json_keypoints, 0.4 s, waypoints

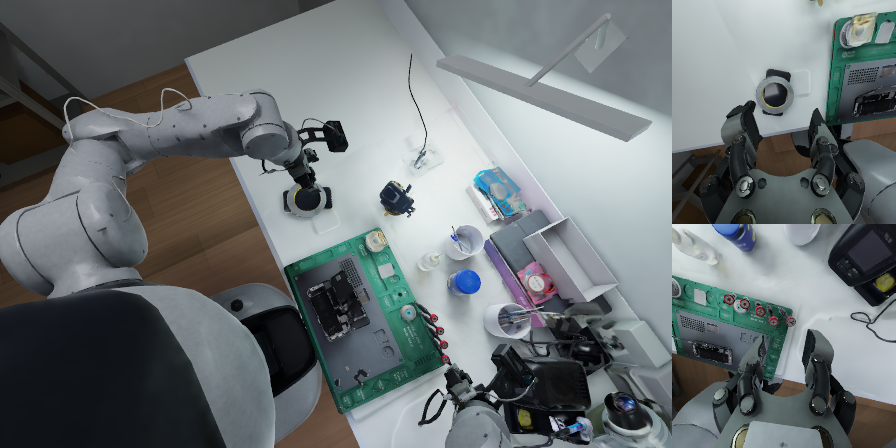R 427 -218 186, 33 15 -93, 20 -98 -8, 53. L 346 329 192, 28 -9 -96, -15 -99 5, 67. Camera 251 9 911, 13 25 -96, 89 -45 0
{"right": {"points": [388.0, -235.8, 297.6, 420.1, -182.7, 188.6, 434.6, -253.9, 182.5]}, "left": {"points": [312.2, 339.9, 306.6, 339.3, 285.7, 194.3, 352.3, 371.6, 189.6]}}

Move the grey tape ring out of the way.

{"right": {"points": [414.2, -227.6, 305.9, 416.7, -195.9, 188.7, 424.1, -232.3, 184.9]}, "left": {"points": [346.5, 332.4, 308.4, 341.6, 299.5, 188.8, 348.6, 362.8, 188.0]}}
